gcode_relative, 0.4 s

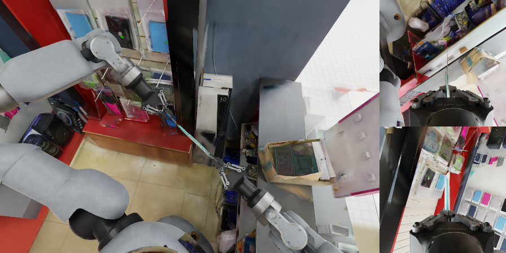R 315 126 276, 9 100 -4, -95 8 -30, 2. L 316 294 309, 15 -74 -66, 95 -8 30, 6. Camera 96 19 858, 38 34 -86, 67 -74 0

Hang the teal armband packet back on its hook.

T1 G91 G1 X-0.4 Y0.9 Z1.3 A0.2 B0.1 C0.1 S41.1
T2 G91 G1 X0.1 Y0.0 Z0.0 A0.0 B0.0 C0.0 S0.0
